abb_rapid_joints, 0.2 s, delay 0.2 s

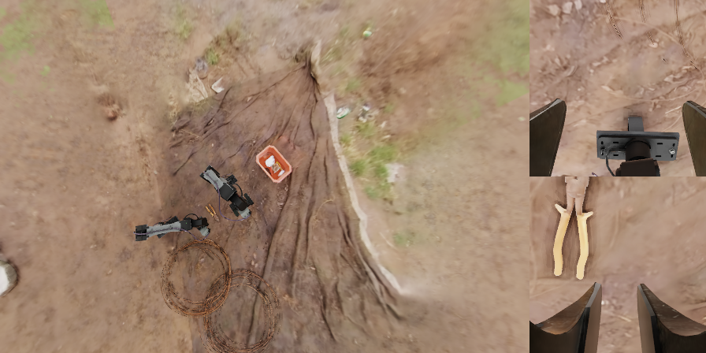R joints 62 102 69 -46 10 47, 163 -20 165, 24 7 -97, 24 -97 -1, 26. L joints 12 86 111 -88 5 9, 277 358 426, 48 0 -88, 2 -100 1, 87. Camera 384 466 1497, -16 12 -98, 61 79 0
T_ROB_R: MoveAbsJ [61.6,102.0,68.8,-46.5,10.3,46.9], vmax, fine, tool0;
T_ROB_R: g_MoveTo 26.5;
T_ROB_L: MoveAbsJ [11.6,86.2,111.5,-87.5,5.3,8.8], vmax, fine, tool0;
T_ROB_L: g_MoveTo 87.0;

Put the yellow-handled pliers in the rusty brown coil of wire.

T_ROB_R: MoveAbsJ [72.5,108.4,66.1,-39.7,15.5,59.7], vmax, fine, tool0;
T_ROB_R: g_MoveTo 25.8;
